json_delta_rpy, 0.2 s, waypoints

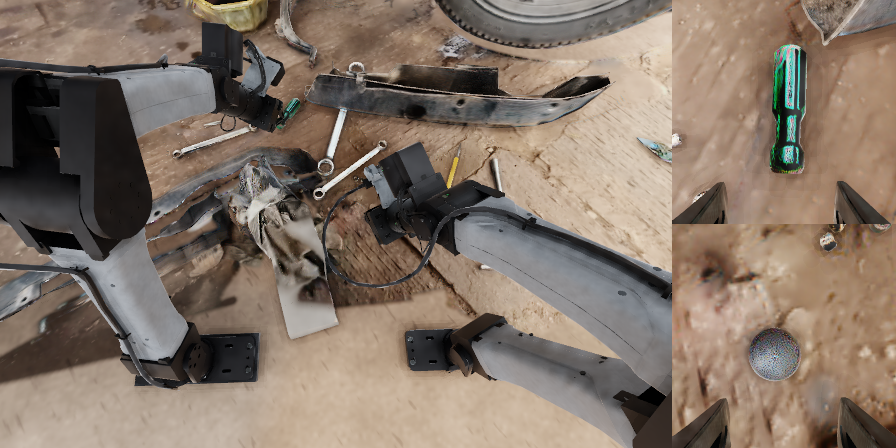R 254 -113 59, 33 16 -93, 45 -89 1, 54. L 514 130 72, 51 -27 -82, -49 -87 -2, 53. Camera 55 1 598, 33 -3 -94, -3 -100 2

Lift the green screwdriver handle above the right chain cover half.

{"right": {"position": {"x": 0.0, "y": -0.1, "z": 0.0}, "rotation": {"roll": 0.0, "pitch": 0.0, "yaw": -0.1}}, "left": {"position": {"x": -0.7, "y": -10.4, "z": -6.7}, "rotation": {"roll": -1.5, "pitch": 0.0, "yaw": -2.0}, "grip": 0.53}}
